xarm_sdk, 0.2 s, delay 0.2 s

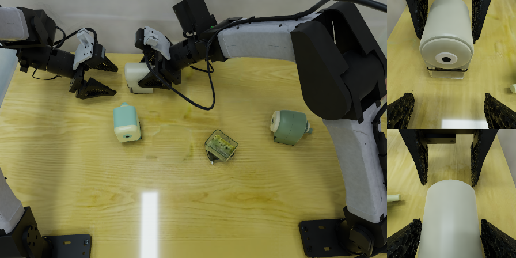R 397 111 50, -1 84 -54, 100 0 -2, 62. L 393 193 33, 1 -82 -57, -100 -1 1, 73. Camera -40 31 590, 46 -6 -89, -6 -100 3
right.set_servo_cartesian([396.5, 111.1, 50.0, -178.1, -57.4, 88.1])
right.set_gripper_position(560)
left.set_servo_cartesian([393.4, 192.8, 32.9, 179.4, -55.5, -88.8])
left.set_gripper_position(664)

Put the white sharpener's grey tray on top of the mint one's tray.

right.set_servo_cartesian([397.5, 112.3, 50.9, -178.7, -57.5, 88.8])
right.set_gripper_position(535)
